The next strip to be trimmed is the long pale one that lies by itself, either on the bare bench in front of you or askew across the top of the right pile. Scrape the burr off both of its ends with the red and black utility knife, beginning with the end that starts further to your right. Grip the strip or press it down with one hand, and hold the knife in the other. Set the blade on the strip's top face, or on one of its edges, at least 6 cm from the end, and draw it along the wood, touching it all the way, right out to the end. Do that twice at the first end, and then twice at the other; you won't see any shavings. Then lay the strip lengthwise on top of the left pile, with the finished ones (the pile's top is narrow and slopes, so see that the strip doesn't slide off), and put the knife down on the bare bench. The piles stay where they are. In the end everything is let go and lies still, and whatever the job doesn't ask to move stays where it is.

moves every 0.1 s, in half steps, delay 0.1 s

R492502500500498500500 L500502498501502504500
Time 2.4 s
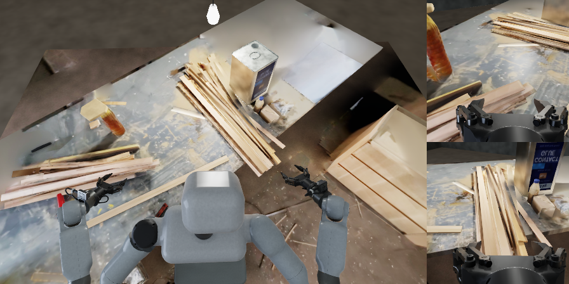C562 R599765354464555575590498544090e602735209 L376767344527557578594500467089e385736204

R484504501500496500500 L503504495502504509500
R459508500500488498500e511456498 L509512488504510521500e512456480
R441512500498482498500e516444501 L513518484504514529500e517448475
R415524495495476497500 L517528475506518542500
R398522499497472495500 L520528473508524551500
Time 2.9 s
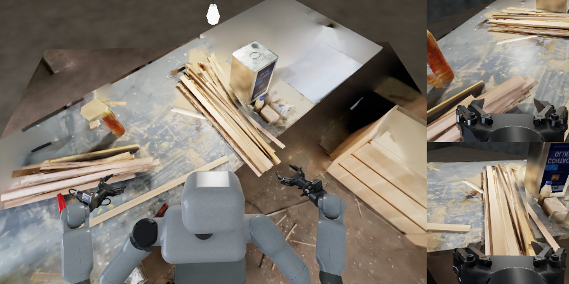C562 R588767354457556571584497554090e605729211 L377770341521559578588524458089e389730200

R380524499497468495500 L527532469509526555500
R369526499497464495500e548466545 L527532469511528557500
R365526500497462495500e557462561 L531534468511530555500
R364530496496462497500 L531532468511532555500
R362528496497460495500 L532534466511532553500
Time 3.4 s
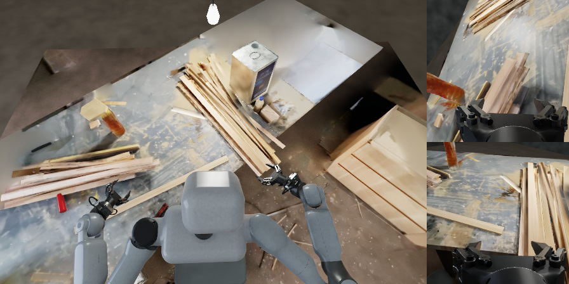C562 R557773355440559554565495576090e616724224 L382779333509559580548568444089e405728191

R362528496497460495500 L531534468512534551500
R360526495497460495500 L531534468512534550500
R360528493497460495500 L531532468513536548500
R358526493497460495500 L532532466513538548500e576512487
R358526493497460495500 L528532465513538548500e569510492
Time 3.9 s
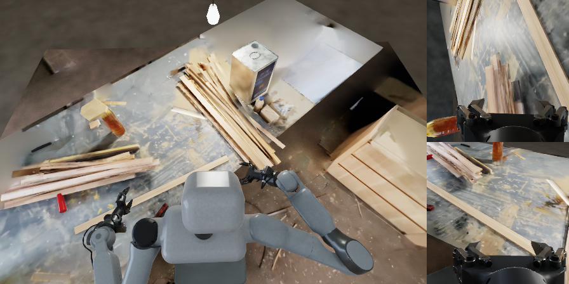C562 R524780355429563532537495593090e629722257 L389787325509554584488584447089e426732185

R361526491497458495500 L529538461511540545500
R363526492497458495500 L526536463511540543500
R362528494497460495500 L524534464511542543500e509476496
R363530492497460495500 L526534463509544543500e466426489
R363530490497460495500 L530542453506548542500
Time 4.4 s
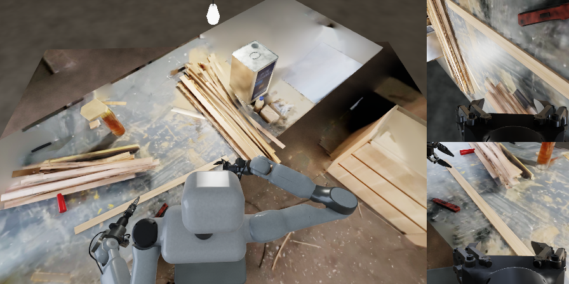C562 R491786355425566506505496600090e625719304 L396795315520551584435571472089e434731184

R363526492499460496500 L530540455506548542500
R362524494499460496500 L527538457504548542500e436428505
R363526492497460495500 L529534457504550540500e427424509
R362530494499462496500 L533538452500552539500
R364536494499462496500 L528538455500552539500
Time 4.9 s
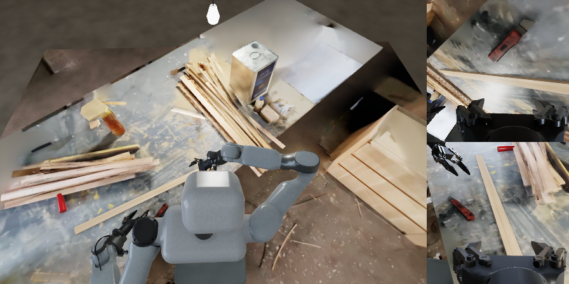C562 R459793354430569481472498596090e599719342 L404804304536558573409539513089e421716184

R381552492499468496500e351508585 L529532461503550535500
R397568495499474496500e362518563 L526528463503548533500
R440580492499482496500 L523524468500538529500
R471580494498492498500 L519518475499530522500
R493560494 L515510487501520515500
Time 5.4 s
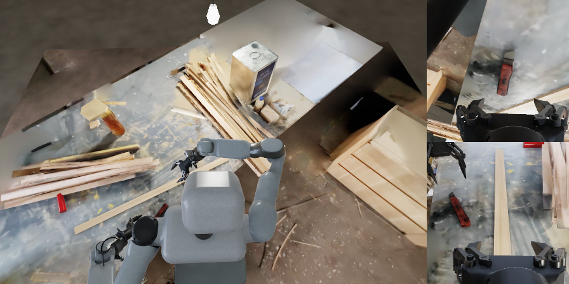C562 R439809354437570468454500589090e572723357 L410812295543569558414512549089e416712186

R499538496 L508506493502512509500
R498516500 L504502499501506504500
R498508500
hold
hold
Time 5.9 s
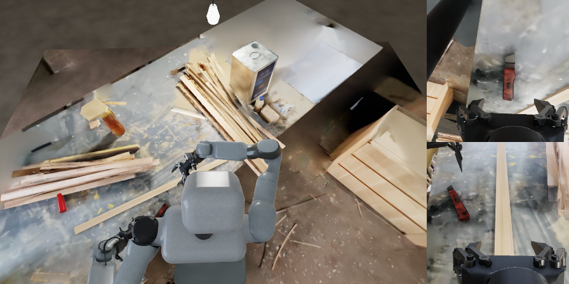C562 R438813353437571467454501589090e569726358 L412812294543571556416509554089e415712186

hold
R493510496502500500473 L503508505500500500465
R487518493502500500473 L506516509500500500465
R472534480500498500481 L518534522500502498475
R457548473500498500495 L524550530500502500493
R454552468 L528550534e443526521
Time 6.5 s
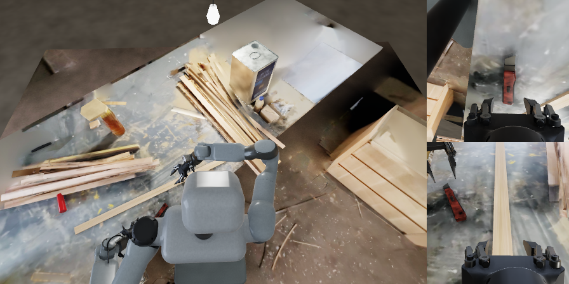C562 R433819351437571468454499589063e565730358 L414819298544571555417508555055e410716188

R458548469 L528544532e433514527
R464540476 L526538522
R468536479e472542496 L520532521
R479524485e483538494 L513522517e452500525
R484514487 L508514510e447484528
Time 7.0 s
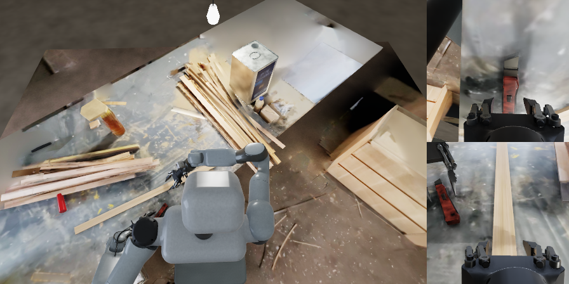C562 R425829346437571468453499588063e557738358 L419828306543571556417508555055e400721192

R493506494498500500460 L507508497498502498460
R496502499500500500460 L502502498500500498460
R500500500500500500460 L500502500500500500460
R500498500500500500460 L500500500500500500473
R500498500500500500460 L500500500500500500472
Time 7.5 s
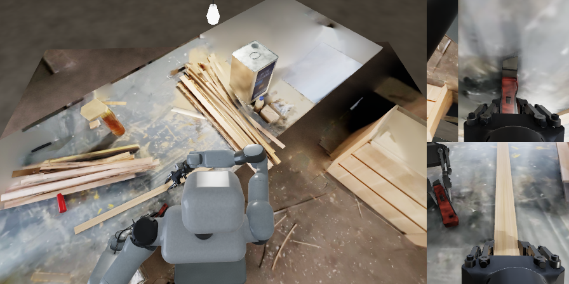C562 R424830346437571467453500588043e556740358 L420829306544571555417509555028e394719195

R500500500500500500460 L500502500500500500472
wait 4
R505490503 L502496502
R511482506 L503490505
R525460516500504502490 L507474516e479474512
R538440524 L511460525e476468515
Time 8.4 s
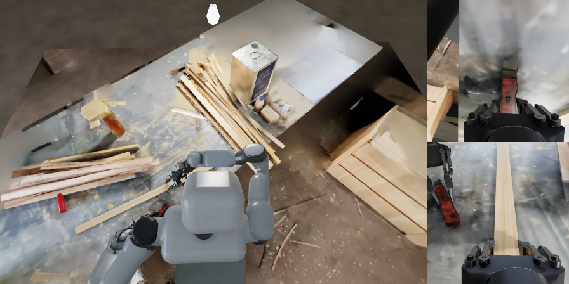C562 R426827346437571467454500589043e560737358 L420827307544571555417509554028e394718195

R554416536499506504490 L520444533
R565400542499506504490e584456487 L522432541
R570394545499506504490e588454482 L527424548
R568394547499508504490 L527424547
R559410541499508504490 L523436537
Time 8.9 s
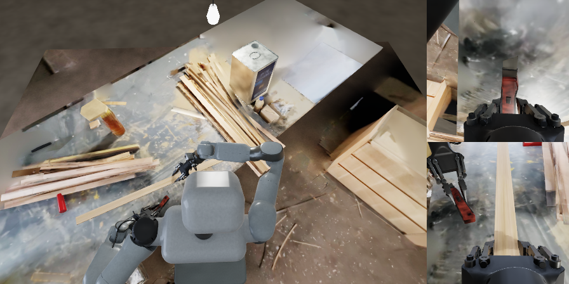C562 R442805354435569469457501590043e576728355 L425812317544571555416509554028e391714197

R548424533501506504490 L520448531
R534450521 L514466521
R521464515 L511476515e512522492
R509482506 L505488507e514520491
R502490502 L503492507
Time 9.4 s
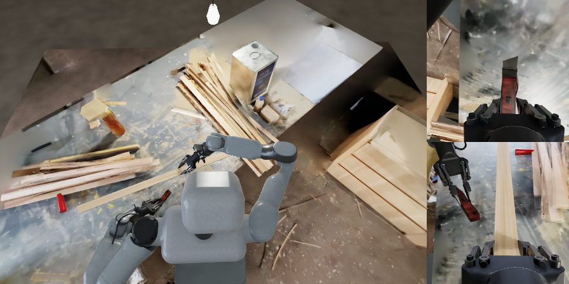C562 R449794359433568471460500592043e585722352 L427804321544571555417509555028e391716197

R500494500 L502496500
R500494498 L502496500
R500496500 L502496500
L504496501
L504496501
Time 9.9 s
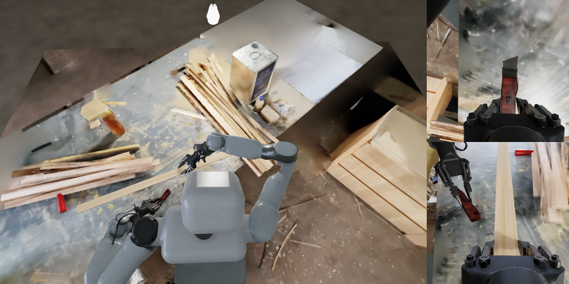C562 R449793359433568471460500592043e587722351 L427804321544571555417509555028e391717197

L502496500
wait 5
R509498504498504500490 L507496506
R518498510500506500490 L511496508502502498490
R542496525500514502490 L519492518505504497490
R561494533500520502490 L525490528505506495490
R590494549500528502490 L537486538508508493490
R607492557500534502490 L544484546510510492490
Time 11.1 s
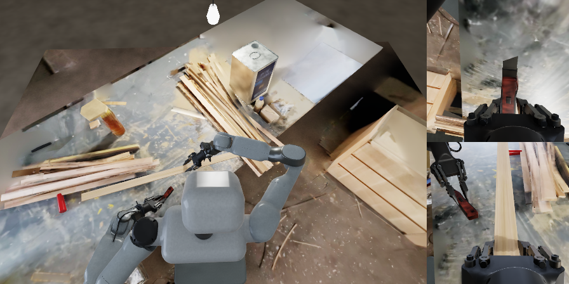C562 R461792365428566479472500596043e598721343 L433802327549567556420509559028e386722201

R619490568502540502490 L554480554510512490490
R618490570502542502490 L559478559512514490490
R605490573500542502490 L567476559512514490490
R592490576500542502490 L569476559512514490490
R561492580502542502490 L574476556510514492490e426522609
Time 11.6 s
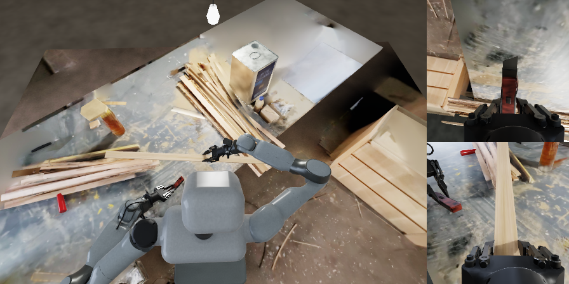C562 R487789383424565506508500600043e615721327 L450795341561556556428510569028e371732220

R540496582502544502490 L574476554510512492490e425506623
R500500578501540504490 L578476545510512492490
R473502580501540504490e474498537 L579478543509510494490
R433504578502536502490e446500571 L582478540507510495490
R406506576502530500490 L583482532505510495490
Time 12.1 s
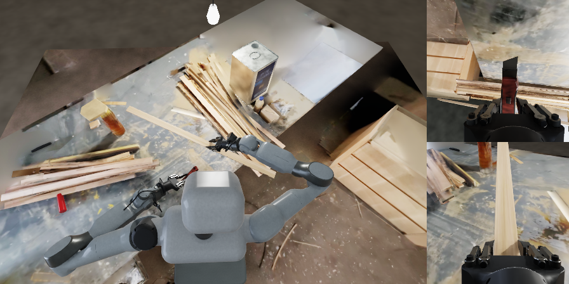C562 R487788407431563537547499588043e612723329 L471787355571545555435510576028e357727258

R382506565502524502490 L578492527504510501490
R373508559502524502490 L597492522502512498490e557428718
R368508556501522504490e379514591 L598484529503510495490
R364506555501520504490e366508582 L586486538505506495490
R372508557502522500490 L579490551505506497490
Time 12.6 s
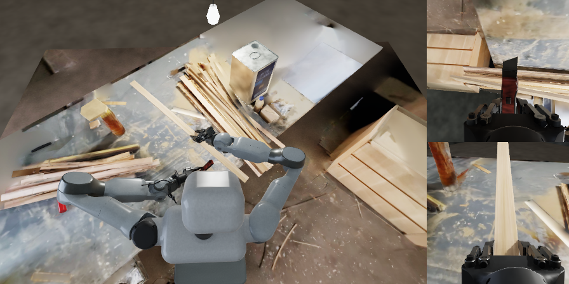C562 R460790426442561554568500574043e588728349 L492784363575541551441509580028e364704311

R372504557504522503490 L573496562503504496490
R385506543502518502490 L556500573
R405506535502514502490 L544508573
R434502523502510502490 L530508563
R456502513500506500490 L520508553
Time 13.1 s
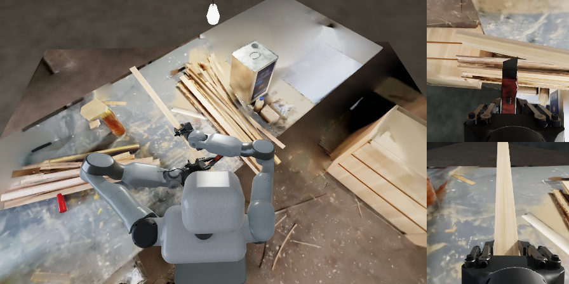C562 R437791438450559564579500561043e562731359 L506785378577540550442509581028e377705330

R478502506e473494504 L511506537
R491500502 L507502524
L504500511
L501500506
hold
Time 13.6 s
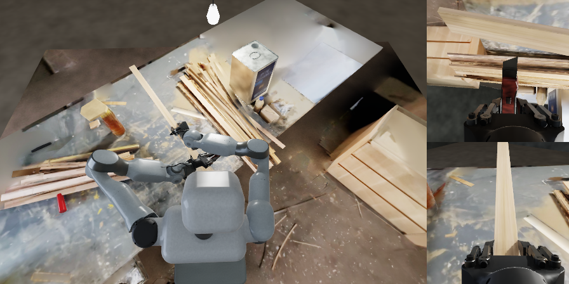C562 R435791439451559564580500560043e556731360 L508786383577540551442509581028e380706334

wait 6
L502512502502502500490
L501526504
L498540502
L498546500
L509538488
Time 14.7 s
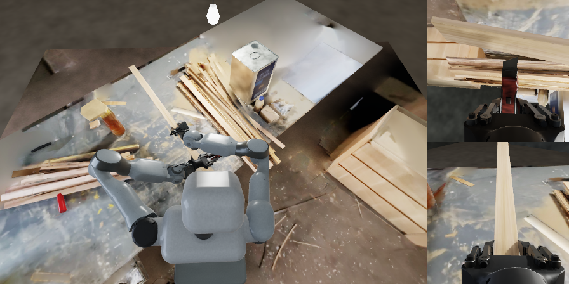C562 R434791439451559564580500560043e556731360 L508792384577539550443508582028e382709336

L517528475
L526520463
L527518459e510534510
L529516457e510538510
L527518459
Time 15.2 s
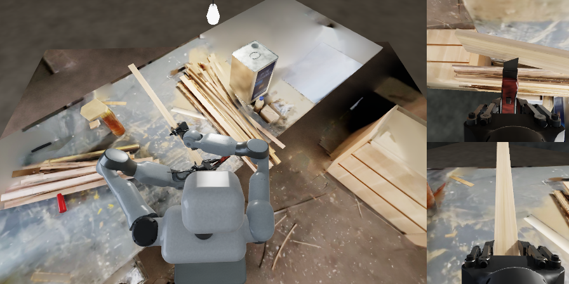C562 R434791439451559564580500560043e556731360 L514797376577539551442507581028e387716340

L529516457
L529516459
L527514461
L524514464
L521512468
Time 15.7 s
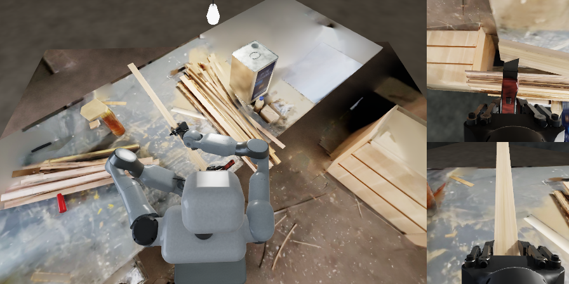C562 R434791439451559564580500560043e556731360 L521801367577539551443507582028e393723344

L521510470
L520510472
L520512472
L515492477
L512470482e516476512
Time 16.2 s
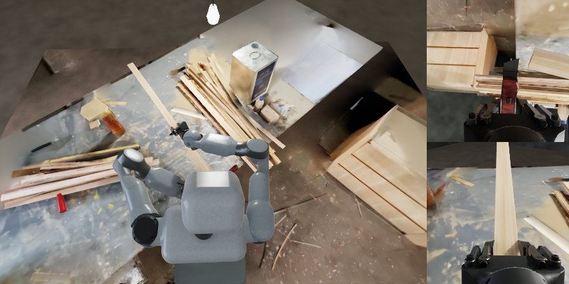C562 R434791439451559564580500560043e556731360 L526803360577539550443508582028e396726346

L489466514e490456498
L469474541
L439478577
L429474596
L426476599
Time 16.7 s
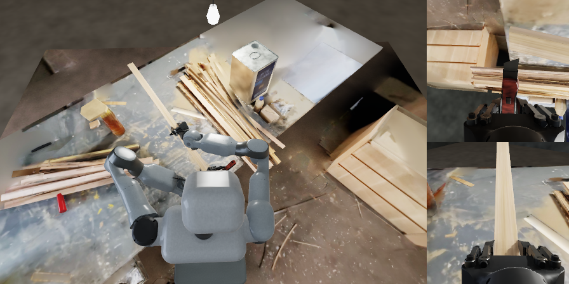C562 R434791439451559564580500560043e556731360 L517796372578539549444509582028e390717342

L435480588
L455498560e467494473
L471514539e482512486
L495526505
L506528491
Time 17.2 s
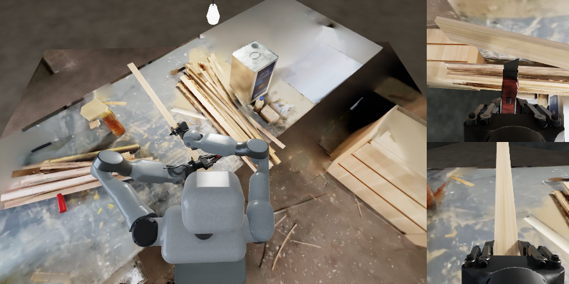C562 R434791439451559564580500560043e556731360 L508796384577539550443508582028e382713336

L518526473
L523522466
L527520457
L527520457e516532512
L527520459e516532512
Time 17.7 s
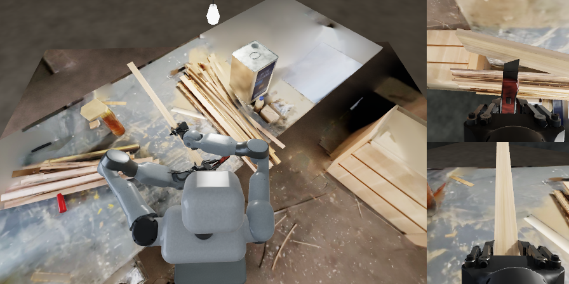C562 R434791439451559564580500560043e556731360 L514801377577539551443507582028e387719340

L529520459
L529518459
L527516461
L523514466
L521512468
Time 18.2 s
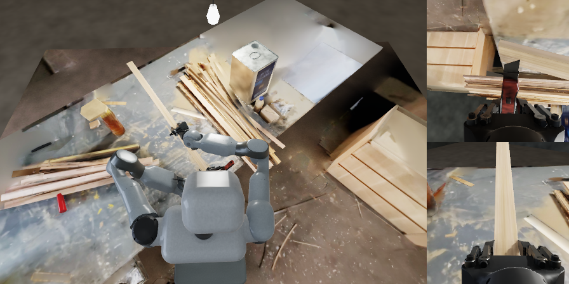C562 R434791439451559564580500560043e556731360 L521805367577539550443508582028e393726344

L520512472
L520512472e533510517
L517510475e533504517
L513512476
L507508487
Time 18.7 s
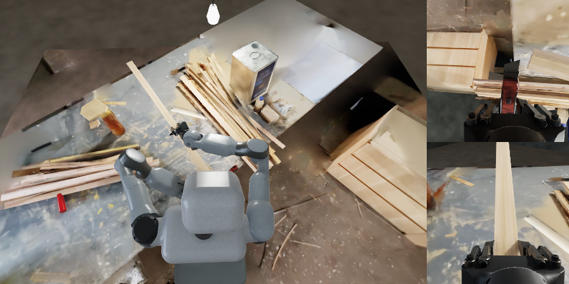C562 R434791439451559564580500560043e556731360 L525808361577539550443508582028e399729347

L501504494
hold
hold
R513500499 L493490492
R524502495500496500490 L491480486
R557502491498492498490 L479456473
